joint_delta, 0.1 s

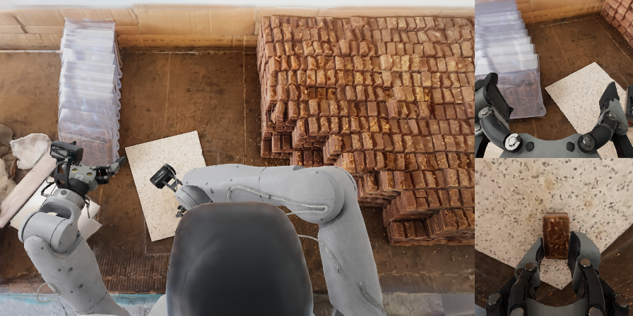R joints 26 -101 -39 -83 45 24 34, 380 127 34, 19 22 -96, 76 -65 0, 32. L joints 82 -84 -123 -127 51 -32 -63, 460 341 227, 93 -26 -26, -27 -96 0, 121. Camera 66 -7 1112, 39 -1 -92, -1 -100 1

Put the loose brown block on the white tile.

R499500501500499501500489
